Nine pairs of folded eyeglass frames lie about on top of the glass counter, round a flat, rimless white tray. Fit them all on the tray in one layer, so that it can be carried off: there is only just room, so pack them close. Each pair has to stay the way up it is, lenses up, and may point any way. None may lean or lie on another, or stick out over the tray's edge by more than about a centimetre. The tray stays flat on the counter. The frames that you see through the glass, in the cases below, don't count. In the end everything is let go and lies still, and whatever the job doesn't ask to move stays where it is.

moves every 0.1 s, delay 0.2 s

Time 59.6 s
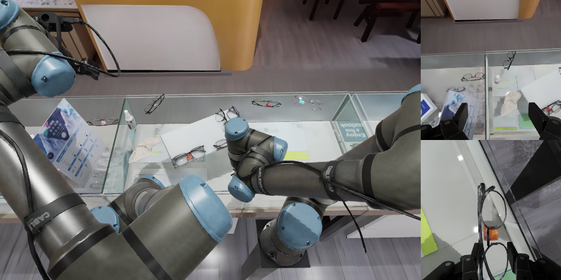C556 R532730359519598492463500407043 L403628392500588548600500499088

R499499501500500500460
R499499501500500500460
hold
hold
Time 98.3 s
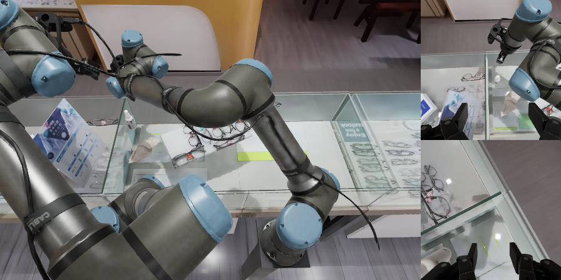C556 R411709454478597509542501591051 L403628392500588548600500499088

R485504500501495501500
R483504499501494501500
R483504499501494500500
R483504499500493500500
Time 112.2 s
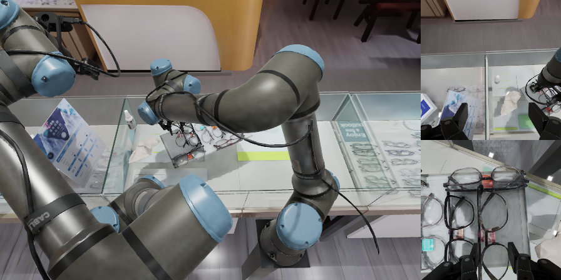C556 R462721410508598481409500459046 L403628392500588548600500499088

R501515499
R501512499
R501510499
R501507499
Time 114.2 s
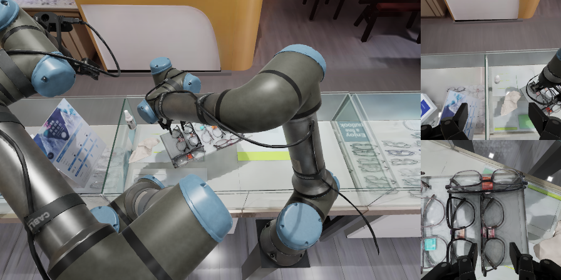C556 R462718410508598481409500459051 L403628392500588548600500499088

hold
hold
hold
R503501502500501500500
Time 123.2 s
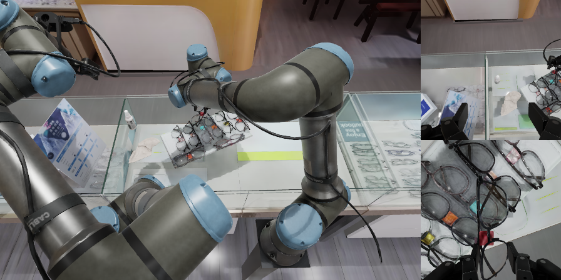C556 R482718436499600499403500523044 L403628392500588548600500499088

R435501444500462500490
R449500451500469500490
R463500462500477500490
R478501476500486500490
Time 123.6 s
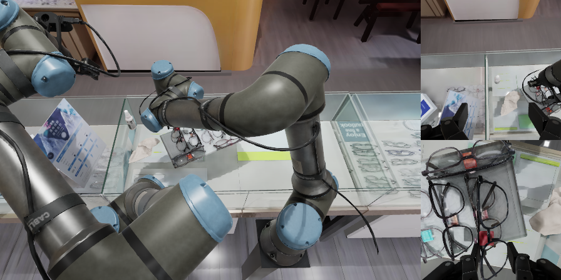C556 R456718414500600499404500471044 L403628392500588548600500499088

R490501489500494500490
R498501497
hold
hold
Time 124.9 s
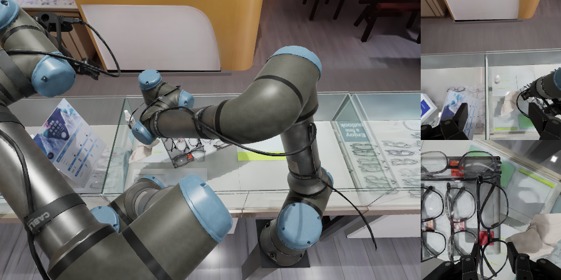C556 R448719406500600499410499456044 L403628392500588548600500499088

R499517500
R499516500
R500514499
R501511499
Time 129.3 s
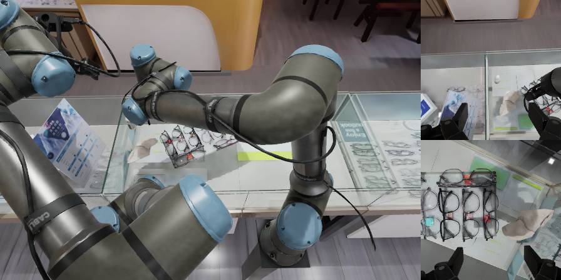C556 R448695406500600499410500456087 L403628392500588548600500499088

hold
hold
hold
hold
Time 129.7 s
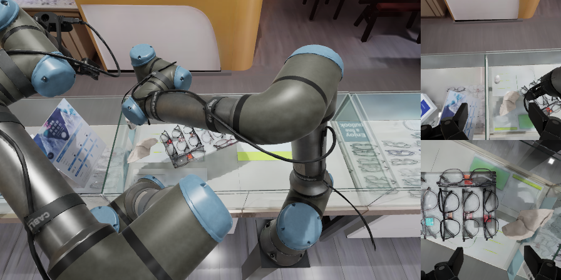C556 R448695406500600499410500456087 L403628392500588548600500499088

hold
hold
hold
hold
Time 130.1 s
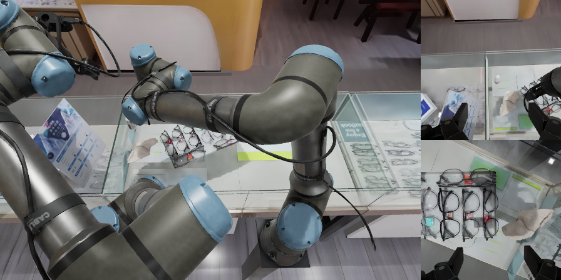C556 R448695406500600499410500456087 L403628392500588548600500499088

hold
hold
hold
hold
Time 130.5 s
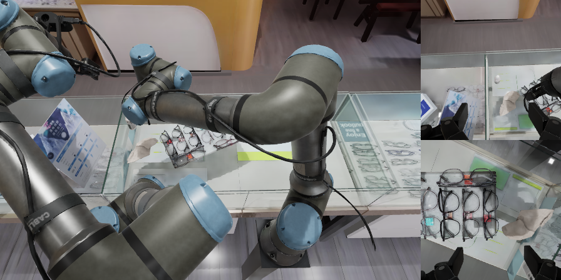C556 R448695406500600499410500456087 L403628392500588548600500499088

done
